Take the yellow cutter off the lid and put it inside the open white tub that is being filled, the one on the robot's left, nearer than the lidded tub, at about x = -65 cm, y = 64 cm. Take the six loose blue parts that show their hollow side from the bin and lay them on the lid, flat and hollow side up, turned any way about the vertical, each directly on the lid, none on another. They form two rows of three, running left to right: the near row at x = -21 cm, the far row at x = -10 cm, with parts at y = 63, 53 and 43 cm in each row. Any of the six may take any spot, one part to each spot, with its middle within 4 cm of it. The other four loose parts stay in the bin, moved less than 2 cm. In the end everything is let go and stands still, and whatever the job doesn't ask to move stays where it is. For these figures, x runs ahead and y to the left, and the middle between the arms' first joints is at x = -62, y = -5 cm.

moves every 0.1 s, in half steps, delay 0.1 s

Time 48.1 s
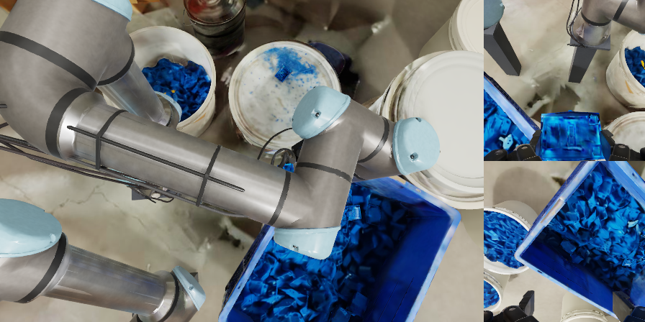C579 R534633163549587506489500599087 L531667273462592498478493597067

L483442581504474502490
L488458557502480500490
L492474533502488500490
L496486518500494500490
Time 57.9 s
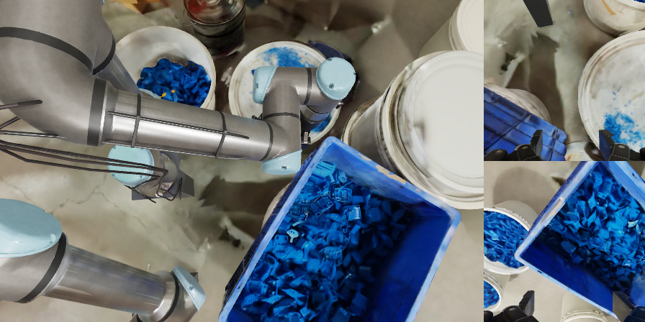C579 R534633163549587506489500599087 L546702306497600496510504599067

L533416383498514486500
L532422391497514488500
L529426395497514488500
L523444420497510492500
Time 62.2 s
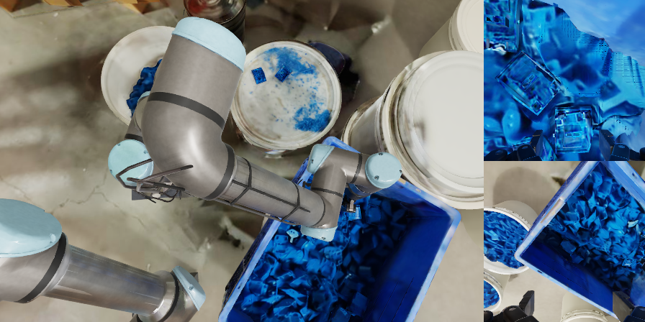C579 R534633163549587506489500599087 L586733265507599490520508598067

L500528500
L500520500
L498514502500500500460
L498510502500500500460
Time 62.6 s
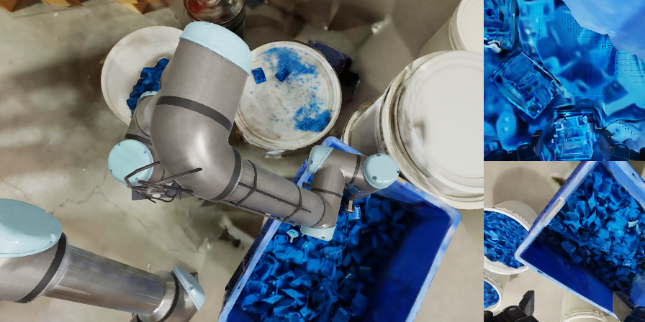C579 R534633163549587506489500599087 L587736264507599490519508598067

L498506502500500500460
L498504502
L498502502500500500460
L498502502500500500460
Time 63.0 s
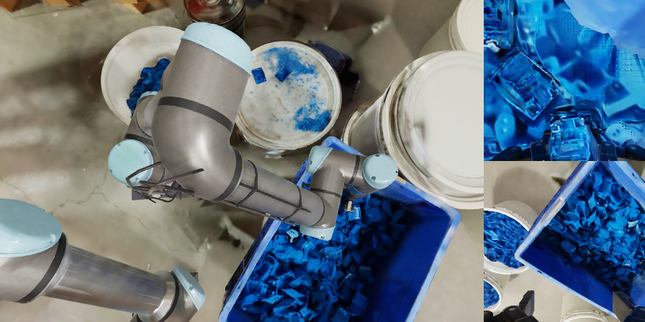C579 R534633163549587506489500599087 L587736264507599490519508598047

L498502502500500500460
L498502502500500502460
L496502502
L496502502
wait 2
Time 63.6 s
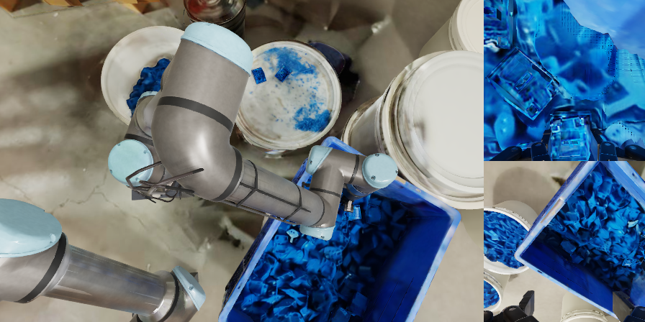C579 R534633163549587506489500599087 L587736264507599490519509598047

L496480502
L494458503
L487416509502496498490
L485376510504494496490
L470350515507490493490
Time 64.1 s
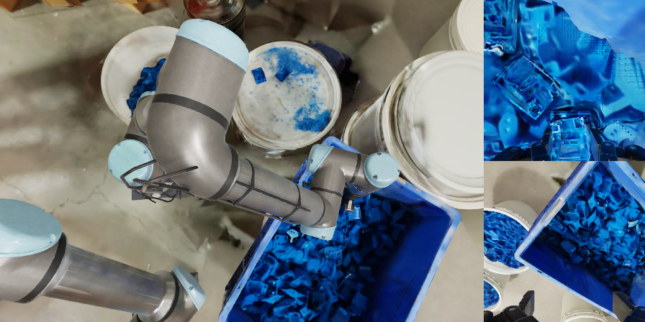C579 R534633163549587506489500599087 L585730265507599490519508598047

L456336517509486491490
L446336536509484489490
L439342558509482487490
L446354587511482487490
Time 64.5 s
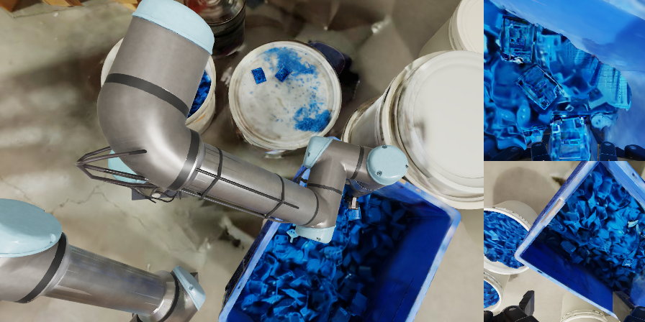C579 R534633163549587506489500599087 L581711268511599494513504599047

L454364608511480487490
L464374627511480487490
L473382640511480487490
L480412609509486489490
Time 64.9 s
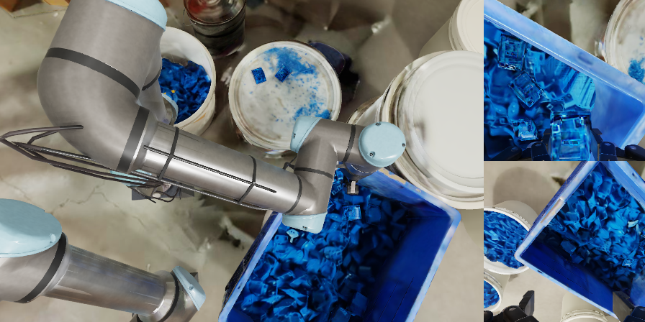C579 R534633163549587506489500599087 L576695281517599500505499600047

L486414613509486489490
L489412618509484489490
L491412622509484489490
L492412626509484489490
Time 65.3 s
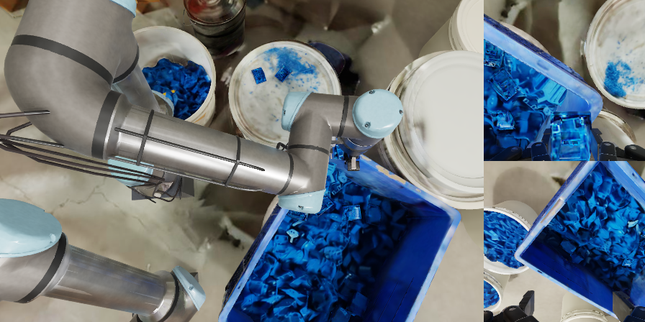C579 R534633163549587506489500599087 L574685295521598505499495600047

L494434596507488491490
L497454564505492494490
L498472536502496496490
L498484518
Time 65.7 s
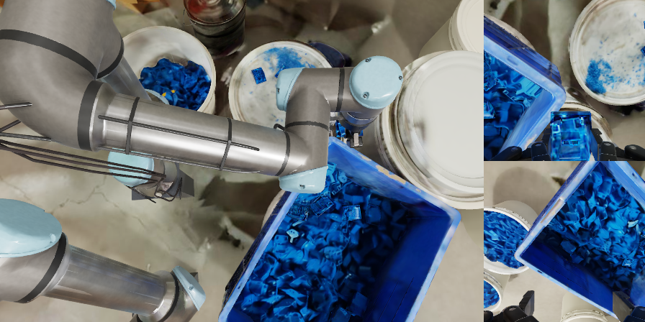C579 R534633163549587506489500599087 L573678306524597509494492599047

L499490508
L500492504
L500494502
hold
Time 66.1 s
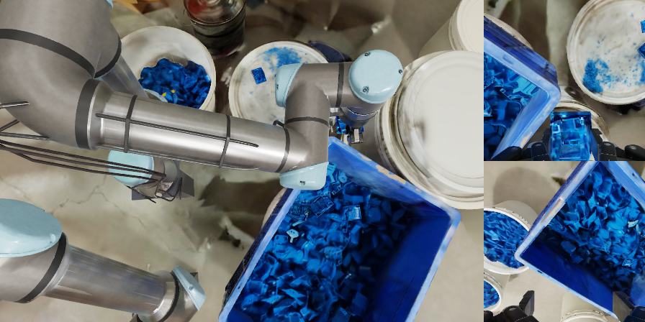C579 R534633163549587506489500599087 L573677307524597509493492599047

hold
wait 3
L504512504
L516536522
L531576550
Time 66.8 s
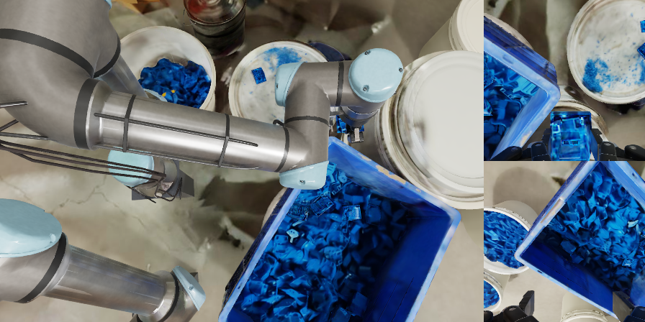C579 R534633163549587506489500599087 L574677308525596509494492599047

L545628587
L551680624
L545728662
L532690634
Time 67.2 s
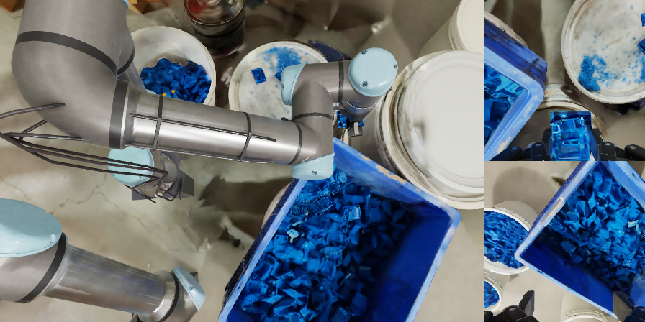C579 R534633163549587506489500599087 L579693319525596509494492599047

L513718656500498502490
L503662617
L485700643
L460736669
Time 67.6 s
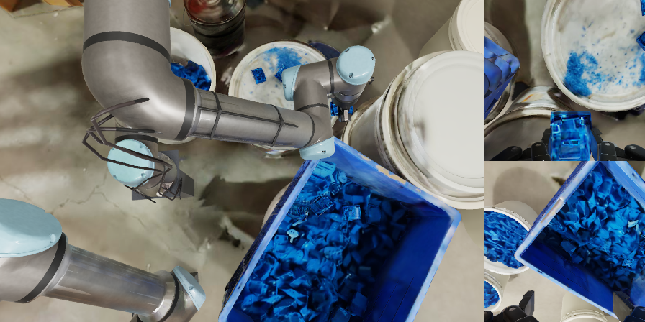C579 R534633163549587506489500599087 L582716336524597510493492599047

L461698639
L433726656
L442668612
L416692626
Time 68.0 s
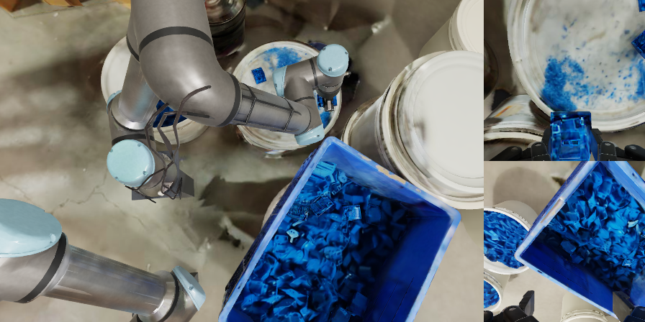C579 R534633163549587506489500599087 L577741354524597510493492599047

L393706631500498498490
L408668605
L390674603
L386664590
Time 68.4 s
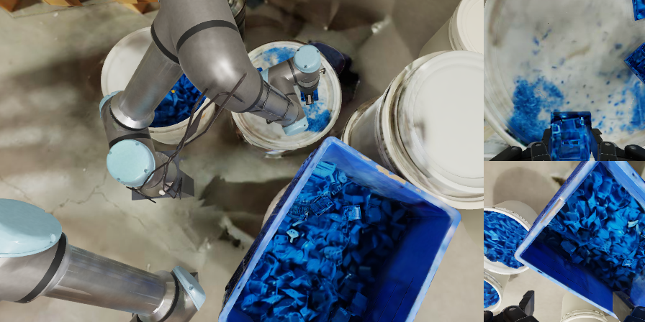C579 R534633163549587506489500599087 L566763368525596510492492599047

L387650578
L405620560
L431582539
L457550522
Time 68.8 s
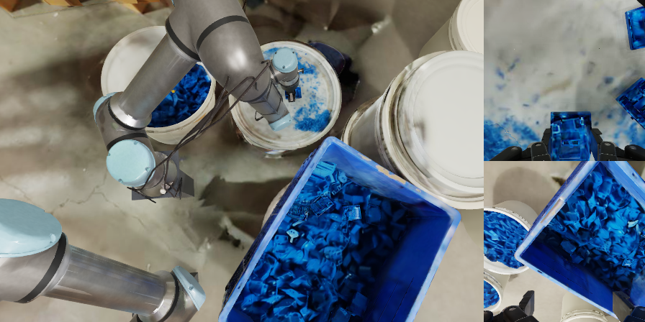C579 R534633163549587506489500599087 L554779378525596510492492599047

L477528510
L487516505
L494508501
hold
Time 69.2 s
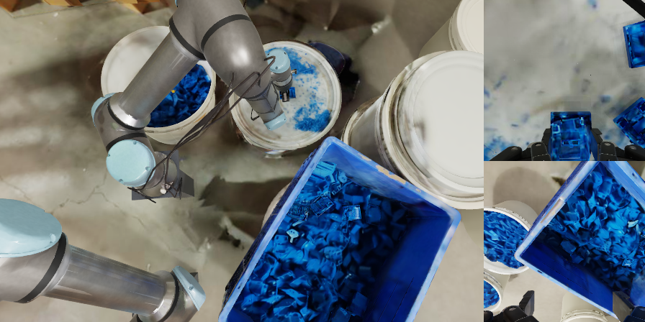C579 R534633163549587506489500599087 L551783379525596510492492599046

hold
L502496496
L502496496
L502496498
L504496498
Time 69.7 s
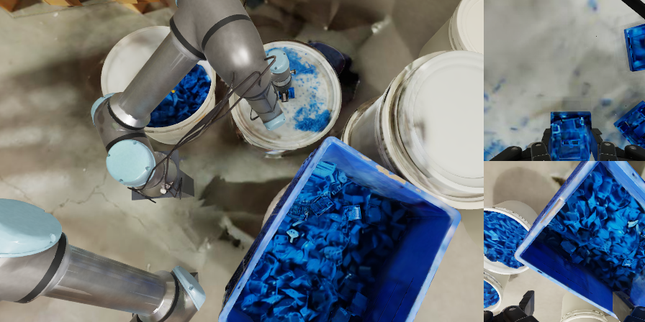C579 R534633163549587506489500599087 L550783379525596510492492599046

L504496500
L502496500
hold
hold
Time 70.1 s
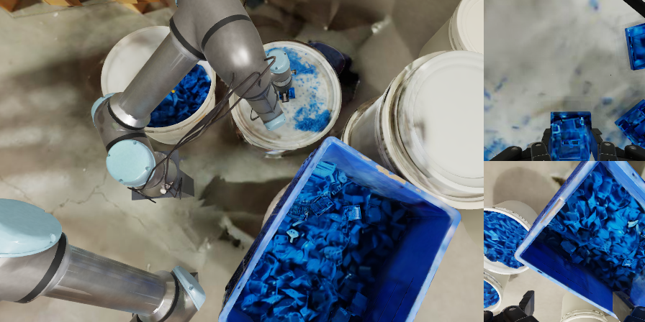C579 R534633163549587506489500599087 L551783379525596510492492599046

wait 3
L500510500
L500520500
L500524500
L500526500
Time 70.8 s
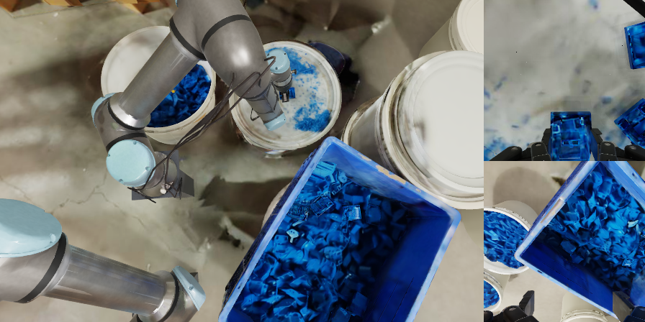C579 R534633163549587506489500599087 L551784379525596510492492599046

L500520500502500500517
L500514500502500500517
L498508500502500500517
L500506500500500500517
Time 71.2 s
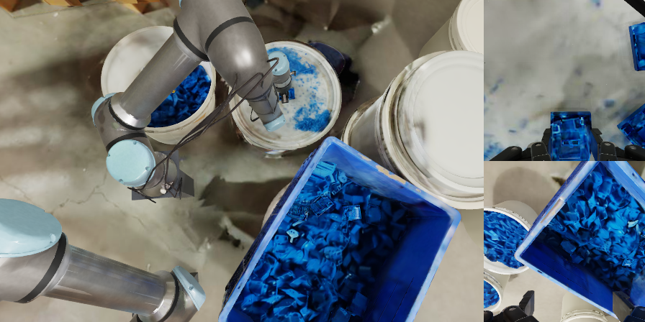C579 R534633163549587506489500599087 L551785379525596511492491599047

L498504500500500500516
L498504498
hold
hold
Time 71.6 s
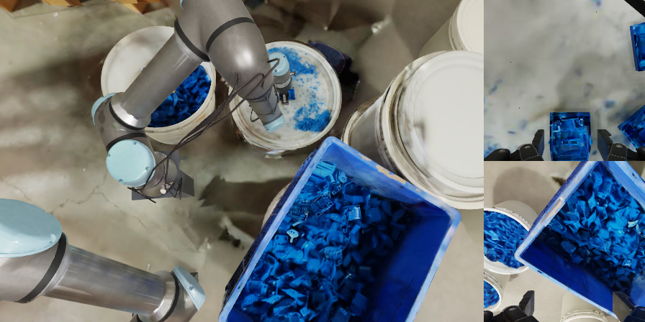C579 R534633163549587506489500599087 L551786379525596511492491599063

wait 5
L496478496
L493458489
L487414468502508502525
L485380450503516506525
L483354430505524511525
L485342414505532513525
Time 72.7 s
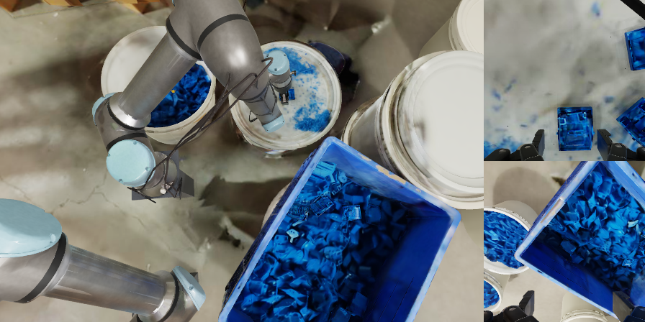C579 R534633163549587506489500599087 L549776374524597510496490599074

L489376430505526511514
L490374423505530513500
L493372417505532513500
L496360403506536515500
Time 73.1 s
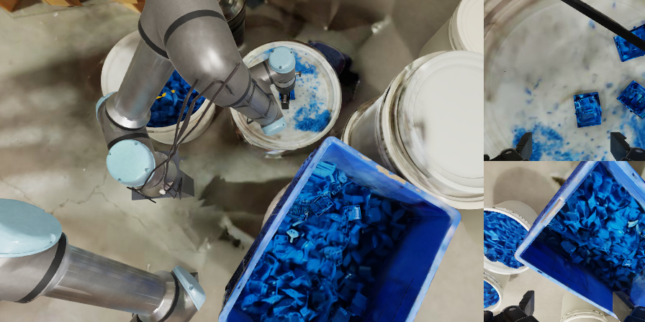C579 R534633163549587506489500599087 L548759365520598509509489599088

L499350393506540515500
L501384416507530513500
L503382412507532513500
L508380406507532513500
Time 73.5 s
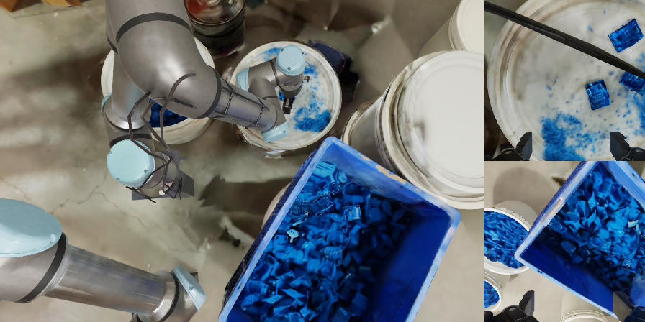C579 R534633163549587506489500599087 L548743353516598509524487596088

L513370395506536515500
L519360383506538517500
L518388407505530513500
L520388404505532513500
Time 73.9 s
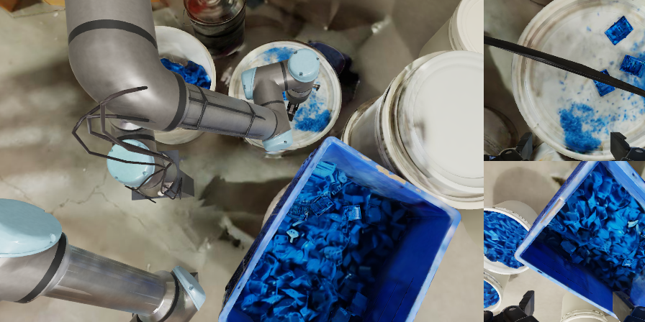C579 R534633163549587506489500599087 L550728340511599510538487591088

L525386398507532513500
L531378385506536515500
L538372373506540515500
L529400401505530513500
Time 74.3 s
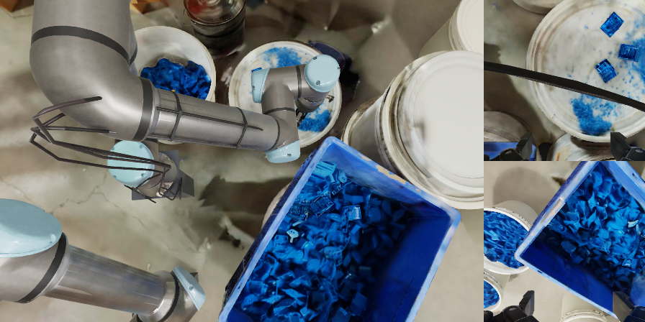C579 R534633163549587506489500599087 L553715328506599511551488585088

L533400395505532513500
L536398389507532513500
L544390376506536515500
L551384365506540515500
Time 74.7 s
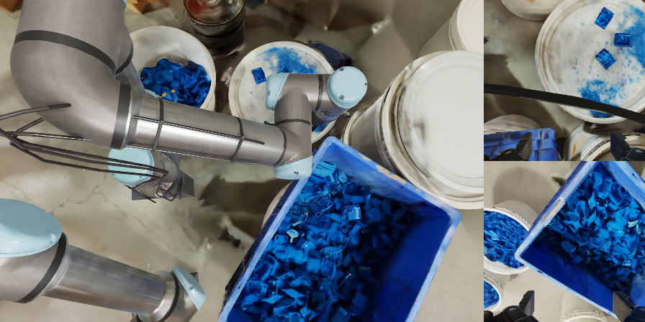C579 R534633163549587506489500599087 L557703315502599512563489577088

L540408394505530511500
L539414400505530511500
L539420404505528511500
L530440427505522509500
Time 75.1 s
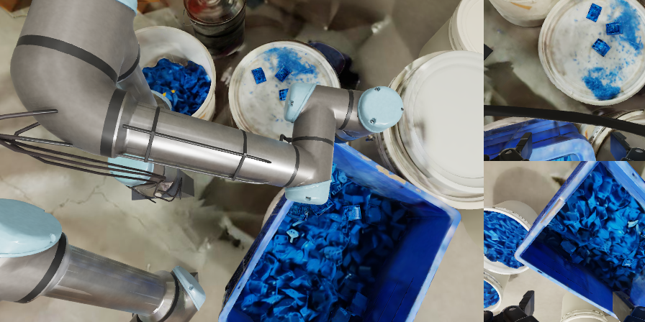C579 R534633163549587506489500599087 L563692301499599514573491567088

L521460450503514506500
L513476471502508504500
L507488487
L503494494
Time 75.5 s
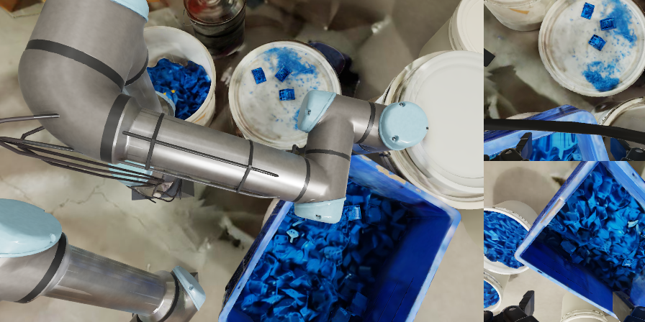C579 R534633163549587506489500599087 L565687295497599516577492563088

L502496498
hold
hold
hold
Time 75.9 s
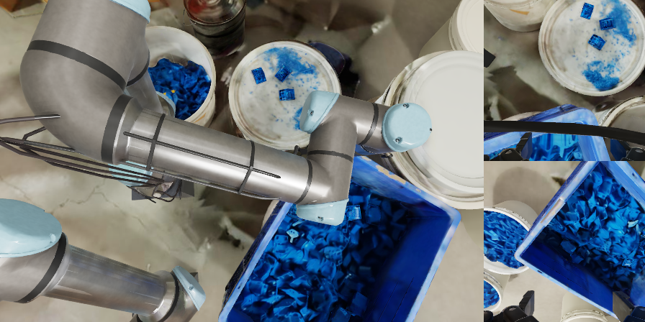C579 R534633163549587506489500599087 L565687294497599516578493562088

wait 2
L517548450
L544650334
L544648336
L537732247504500500500
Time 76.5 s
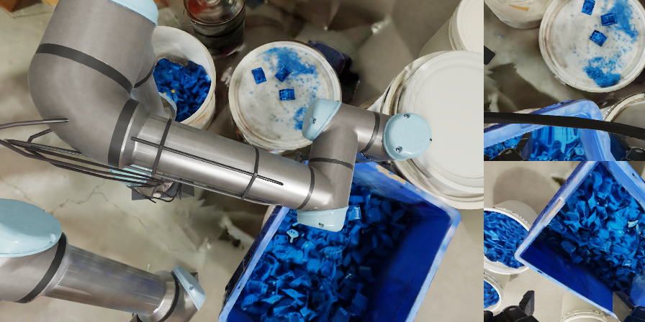C579 R534633163549587506489500599087 L569695285497599516578493562088

L522686297
L510642348
L495636359
L492594403
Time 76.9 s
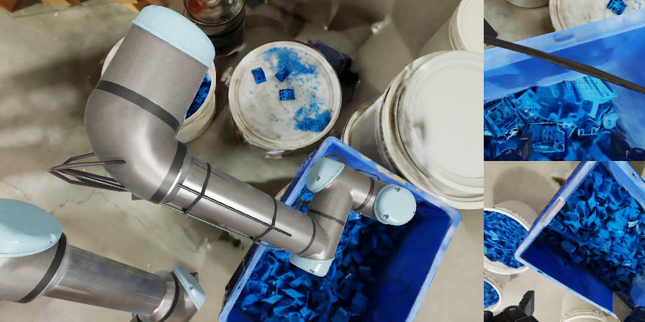C579 R534633163549587506489500599087 L572716262497599517578492562088

L493568431
L494540459
L496520479
L497510490
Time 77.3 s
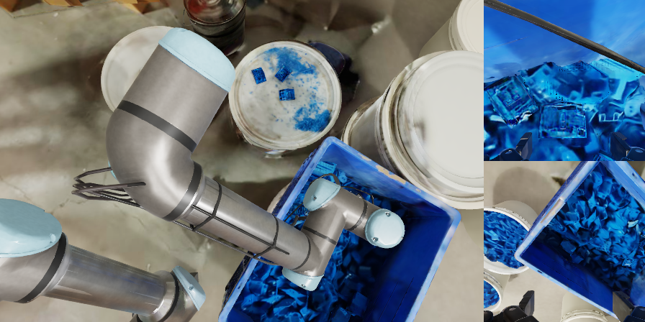C579 R534633163549587506489500599087 L571724254497598517578492562088

L498506496
L498504498
hold
hold
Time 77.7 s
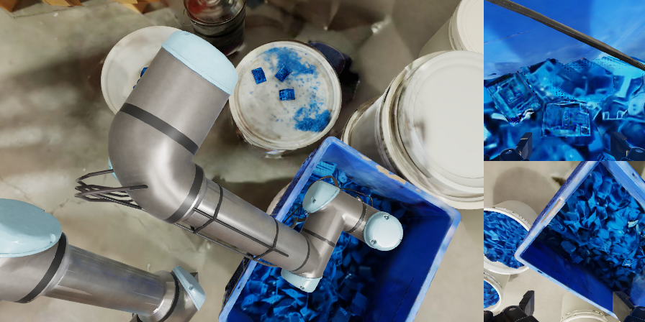C579 R534633163549587506489500599087 L571725253497598517578492562088

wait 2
L500510504
L500522504502500500500
L500524504
L499532506
L499538508502498498500
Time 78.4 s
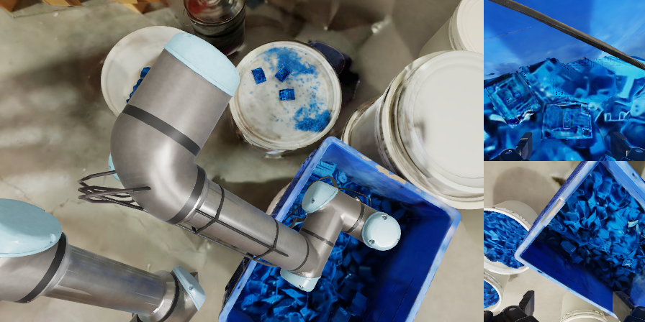C579 R534633163549587506489500599087 L571727253496598518578492562088

L499532508
L499534508
L499536508
L501534508
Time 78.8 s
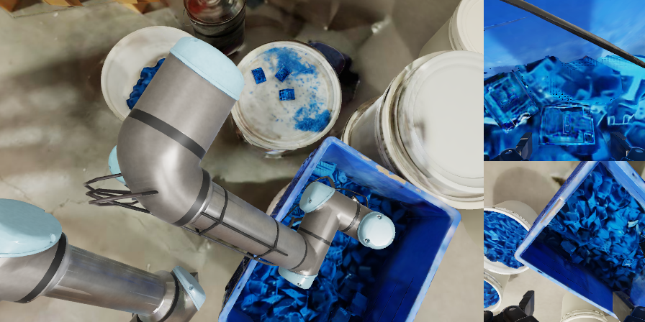C579 R534633163549587506489500599087 L571731254497598518577491563088

L501530506
L501524506
L500518504
L500512504500500500460
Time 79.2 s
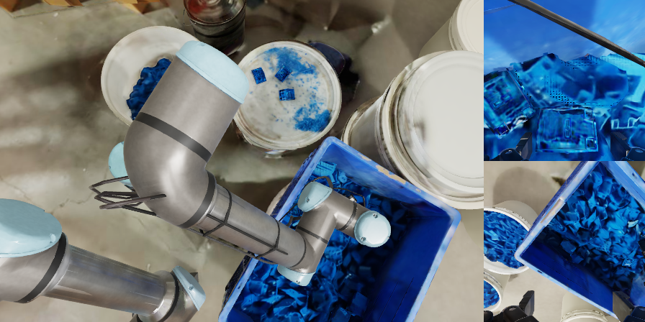C579 R534633163549587506489500599087 L571735255497598518577491563088

L500506502500500500460
L500504502500500500460
hold
L502500502500500500460
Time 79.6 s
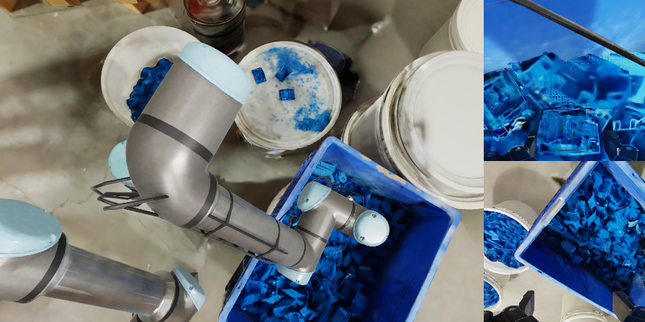C579 R534633163549587506489500599087 L570736255497598518577491563068

L502500502500500500460
L500500502500500500460
L500500500500500500460
hold
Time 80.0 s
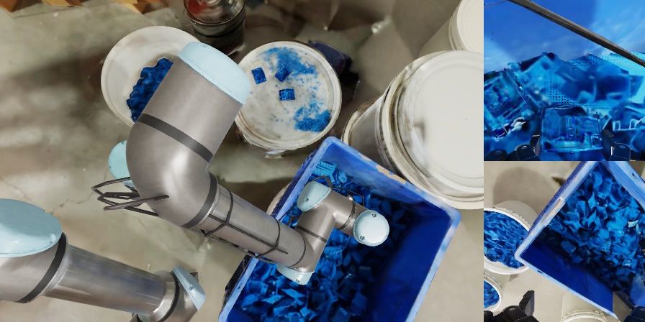C579 R534633163549587506489500599087 L571736255497598518577491563068

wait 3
L500478498
L503456494
L503414494500494502490
L505374492500486502490
L506354515500474502490
L508342537498462504490
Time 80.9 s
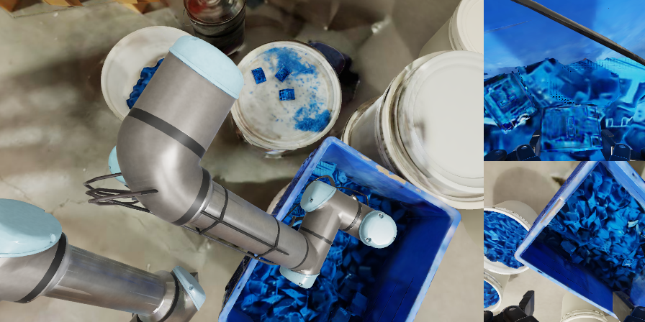C579 R534633163549587506489500599087 L571726255496598518575491565068

L504348571498452504490
L502356597497446506490
L495370620497442506490
L492380634497442506490
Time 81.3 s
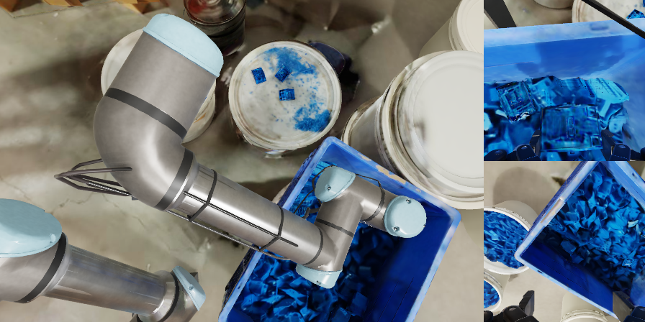C579 R534633163549587506489500599087 L571708263490598516561493579068

L489388642497442506490
L486392645497442506490
L488418611498456504490
L488418613498454504490
